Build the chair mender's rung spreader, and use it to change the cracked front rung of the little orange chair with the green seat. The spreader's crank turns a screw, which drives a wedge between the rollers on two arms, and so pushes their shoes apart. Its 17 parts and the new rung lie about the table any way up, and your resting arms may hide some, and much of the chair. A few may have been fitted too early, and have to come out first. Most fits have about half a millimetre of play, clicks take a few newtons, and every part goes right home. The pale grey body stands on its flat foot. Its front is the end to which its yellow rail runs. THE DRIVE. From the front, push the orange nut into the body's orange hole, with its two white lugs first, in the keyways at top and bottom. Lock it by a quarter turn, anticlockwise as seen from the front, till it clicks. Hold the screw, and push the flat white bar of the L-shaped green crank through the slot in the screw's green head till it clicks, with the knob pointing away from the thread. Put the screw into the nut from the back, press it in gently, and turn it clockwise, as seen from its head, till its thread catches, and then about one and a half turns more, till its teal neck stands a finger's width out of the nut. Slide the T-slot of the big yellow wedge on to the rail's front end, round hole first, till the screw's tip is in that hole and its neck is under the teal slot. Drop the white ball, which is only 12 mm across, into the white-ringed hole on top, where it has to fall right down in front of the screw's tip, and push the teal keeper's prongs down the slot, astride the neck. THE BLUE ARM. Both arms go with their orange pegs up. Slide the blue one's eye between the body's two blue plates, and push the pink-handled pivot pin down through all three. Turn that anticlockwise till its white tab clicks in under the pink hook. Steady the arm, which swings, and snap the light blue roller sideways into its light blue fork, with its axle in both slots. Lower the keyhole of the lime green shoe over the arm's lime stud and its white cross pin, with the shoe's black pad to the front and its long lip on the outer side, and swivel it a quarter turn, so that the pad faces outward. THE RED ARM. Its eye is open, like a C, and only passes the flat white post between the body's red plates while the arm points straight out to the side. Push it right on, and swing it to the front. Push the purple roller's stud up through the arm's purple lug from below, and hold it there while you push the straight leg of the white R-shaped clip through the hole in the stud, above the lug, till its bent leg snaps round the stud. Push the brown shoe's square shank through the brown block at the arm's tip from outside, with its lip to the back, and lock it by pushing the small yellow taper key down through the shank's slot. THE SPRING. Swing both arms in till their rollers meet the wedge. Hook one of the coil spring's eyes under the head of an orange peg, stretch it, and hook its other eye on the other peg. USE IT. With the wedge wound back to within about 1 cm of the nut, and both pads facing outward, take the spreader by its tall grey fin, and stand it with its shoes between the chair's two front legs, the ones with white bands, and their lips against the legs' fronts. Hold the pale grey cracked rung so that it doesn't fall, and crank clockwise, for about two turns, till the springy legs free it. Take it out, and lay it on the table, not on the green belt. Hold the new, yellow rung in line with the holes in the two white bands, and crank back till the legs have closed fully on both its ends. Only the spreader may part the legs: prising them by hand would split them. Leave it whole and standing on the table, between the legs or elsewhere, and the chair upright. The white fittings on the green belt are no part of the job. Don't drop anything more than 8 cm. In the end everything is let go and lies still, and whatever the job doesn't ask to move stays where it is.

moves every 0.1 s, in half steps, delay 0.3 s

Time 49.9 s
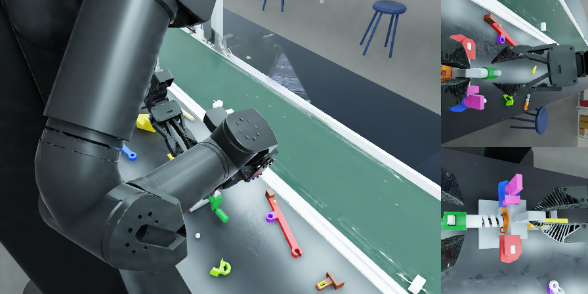C541 R496655385467590530579509560043e468567303 L483646404551551431419500441012e389564488

R543588430542508509500
R524566449522506507500
R514526476
R502500504
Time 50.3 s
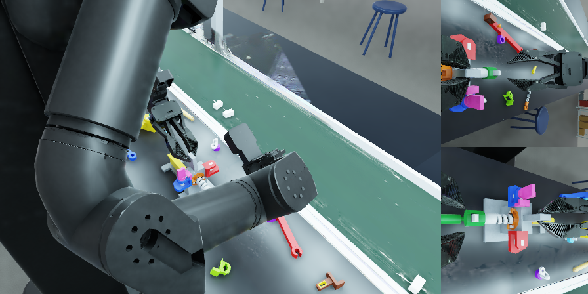C541 R502656377459575552580501561034e473563297 L483646404551551431419500441012e389564488

hold
hold
hold
R496514507
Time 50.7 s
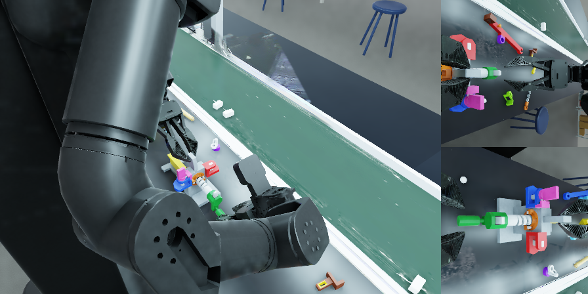C541 R505662373459571557581500559034e478564297 L483646404551551431419500441012e389564488

R491524513502500501500
R490526515
R495518511
R495512511
R493510510
R492512512
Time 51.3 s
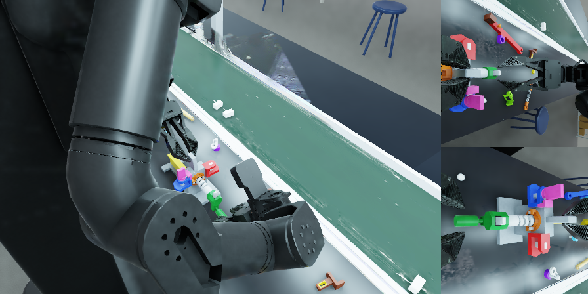C541 R503666374458571557581500559034e479566299 L483646404551551431419500441012e389564488

R493512510
R493510510
R495510508
R496506507
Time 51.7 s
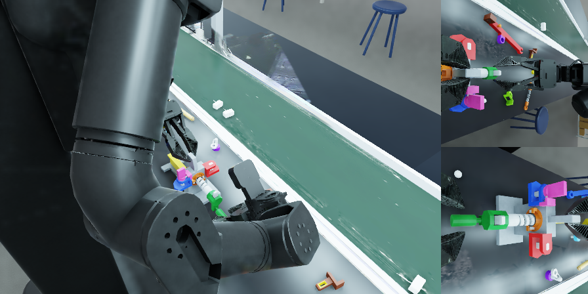C541 R502668376458571557581500559034e479568301 L483646404551551431419500441012e389564488

R498502503
R499500502503500499466
R500500500503500499466
R500500500500500500476
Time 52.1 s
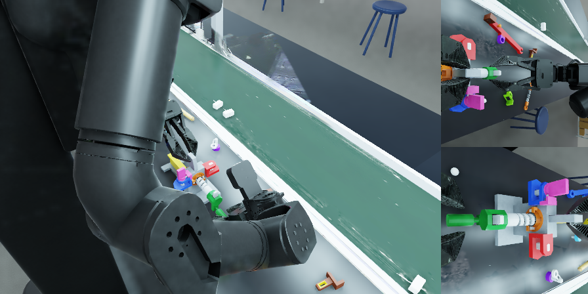C541 R501670378458571557581500559034e479569302 L483646404551551431419500441012e389564488

R500500500500500500484
R500500500500500500484
R498500499500500500484
hold
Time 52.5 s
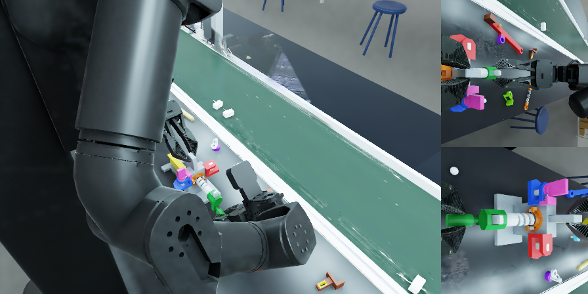C541 R501670378459570558581499559017e479569302 L483646404551551431419500441012e389564488

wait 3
R495498497
R490496493
R483492489
R477486487
R474478485
R472470484
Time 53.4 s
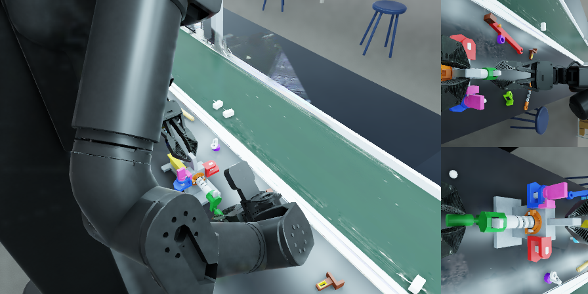C541 R500669377459570558581499559017e478568301 L483646404551551431419500441012e389564488

R476462489
R481458492
R491456499
R498456503
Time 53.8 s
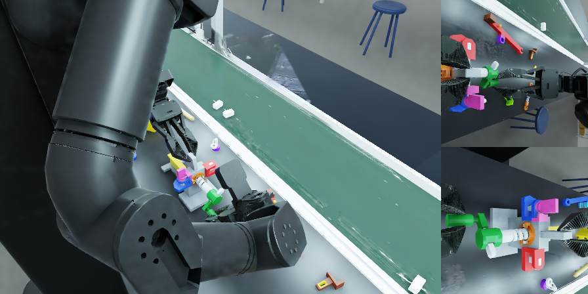C541 R495665374459571557581499559017e474564297 L483646404551551431419500441012e389564488

R508458510
R515460514
R520468520
R525474524
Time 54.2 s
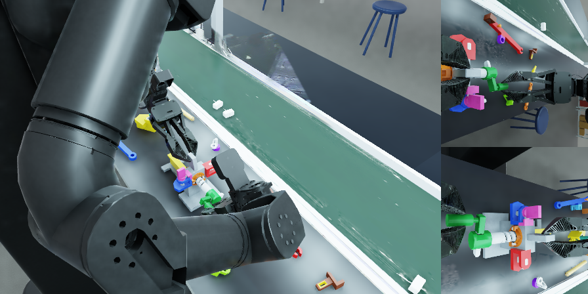C541 R495657373459571557581499559017e471560294 L483646404551551431419500441012e389564488

R532484528
R534492532
R532504531
R531512530
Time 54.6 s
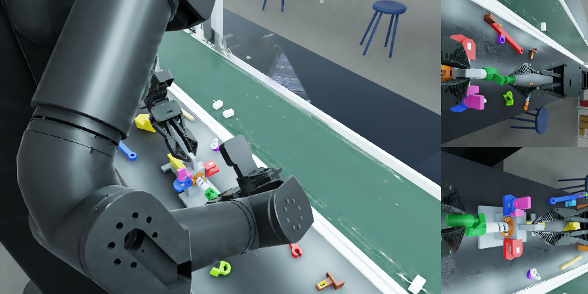C541 R499651377459571557581500559017e471560294 L483646404551551431419500441012e389564488

R527522525
R523530523
R515536517
R507540514
